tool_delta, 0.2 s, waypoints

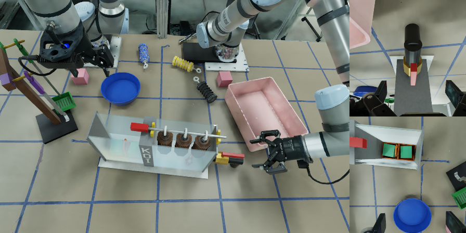R -213 442 385, 5 100 5, -100 5 -3, 87. L 323 653 228, -70 71 8, -11 1 -99, 88. Camera 796, 6 87 50, 100 -7 0

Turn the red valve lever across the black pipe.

L501499517499500499460
